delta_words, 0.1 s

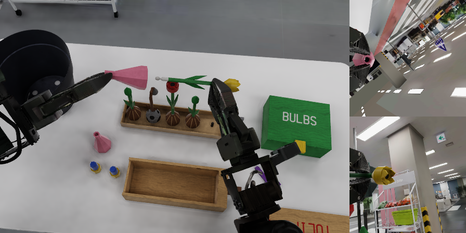R 87 578 355, -32 -21 93, -25 96 13, 8. L -136 525 339, 88 -11 45, 22 -76 -61, 17. Camera 831, 0 90 43, 100 0 0

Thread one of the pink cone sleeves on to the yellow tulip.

R right 0 tipaway 0 close 4 L right 24 down 5 away 2 cw 1 tipleft 1 close 17
